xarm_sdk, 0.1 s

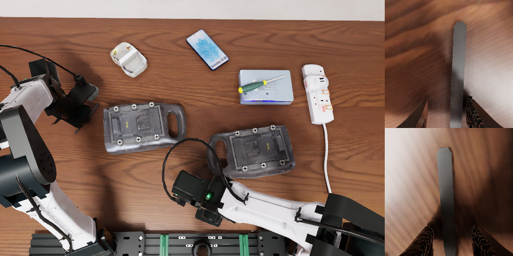R 107 -31 13, -1 -1 -100, 94 -35 0, 29. L 369 362 14, 13 -7 -99, -50 -87 0, 29. Camera 64 34 792, 33 -1 -94, 0 -100 1
right.set_servo_cartesian([106.7, -31.4, 13.1, 180.0, 0.8, 69.3])
right.set_gripper_position(279)
left.set_servo_cartesian([369.0, 362.2, 13.7, -180.0, -8.4, -30.1])
left.set_gripper_position(272)

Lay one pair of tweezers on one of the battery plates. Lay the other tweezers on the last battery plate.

right.set_servo_cartesian([105.7, -31.5, 10.1, 180.0, 1.2, 69.4])
right.set_gripper_position(269)
left.set_servo_cartesian([364.1, 360.2, 6.7, -180.8, -7.4, -29.6])
left.set_gripper_position(270)
